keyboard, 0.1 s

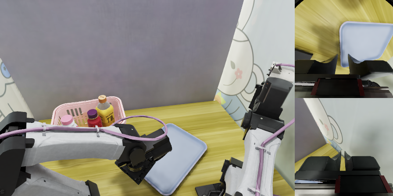R 415 386 506, 55 11 83, 83 0 -56, 11. L -16 578 341, -7 89 45, 64 -31 71, 37. Camera 635, 0 60 80, 100 0 0

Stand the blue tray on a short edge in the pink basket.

R> x1
